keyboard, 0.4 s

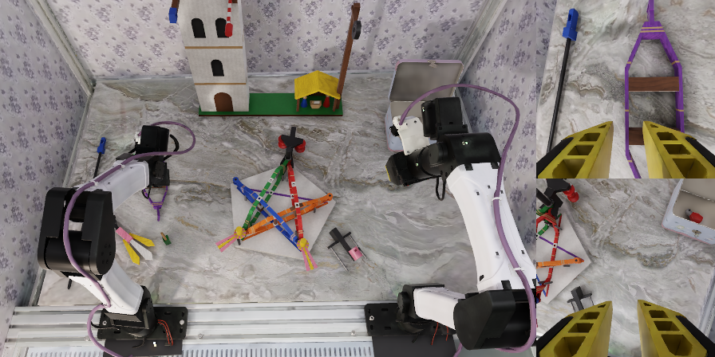R 274 737 430, -12 91 40, 95 -1 30, 22. L -345 901 513, -41 82 40, 91 34 22, 26. Camera 953, -2 87 49, 100 2 0

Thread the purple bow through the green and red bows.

R> x1 L> a5 f12 w4
